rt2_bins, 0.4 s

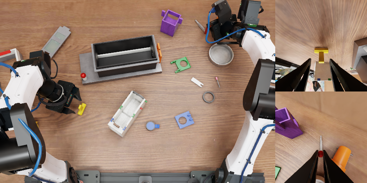R 571 -253 65, 59 37 -71, 54 -84 0, 13. L 251 244 55, -13 -38 -91, 94 -34 1, 46. Camera 28 35 895, 31 -1 -95, 0 -100 1

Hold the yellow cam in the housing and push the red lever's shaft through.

0 128 128 128 128 128 128 255 128 127 124 128 128 128 131
